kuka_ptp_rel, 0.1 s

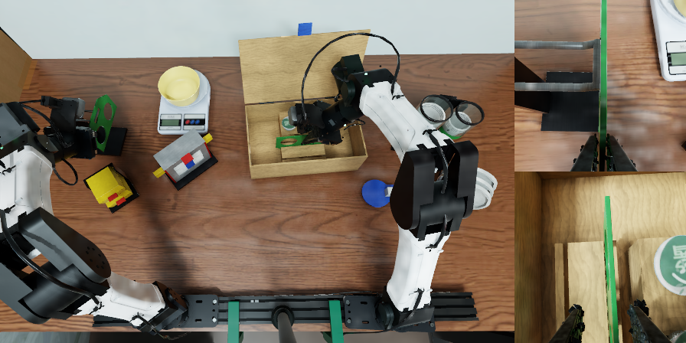R joints 13 127 104 -61 -34 -82, 422 -69 95, -3 57 -82, 100 8 2, 24. L joints 36 104 79 -33 25 34, 403 460 151, 64 -5 -77, -8 -100 0, 3. Camera 64 34 799, 35 3 -94, 1 -100 -3

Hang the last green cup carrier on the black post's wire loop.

R: PTP_REL {A1 0.01, A2 0.14, A3 0.32, A4 -0.07, A5 0.00, A6 0.01}
R: GRIP(25.2)
L: PTP_REL {A1 0.17, A2 0.25, A3 0.20, A4 0.01, A5 0.08, A6 0.15}
L: GRIP(0.0)
